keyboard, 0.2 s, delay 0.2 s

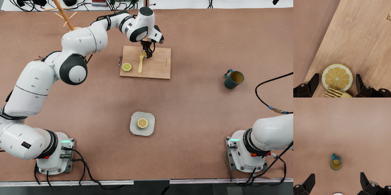R 579 553 634, -2 100 -6, 100 2 3, 88. L -2 1005 705, 1 100 0, 36 -1 -93, 72. Camera 1029, 0 93 36, 100 0 0

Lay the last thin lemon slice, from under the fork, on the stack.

R> x1 L> x6
